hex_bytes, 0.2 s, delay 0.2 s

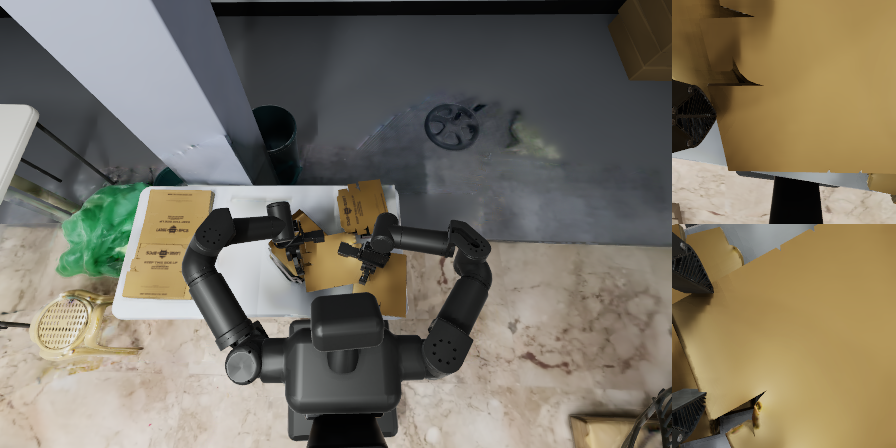R 116 1235 234, -6 99 -8, 32 10 94, 84. L -147 1218 221, 13 86 -50, 15 -52 -84, 0. Camera 1314, 0 94 33, 100 0 0

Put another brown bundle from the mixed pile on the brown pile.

78B8457F28087E37433C787C89385D7CC86E74BFFF
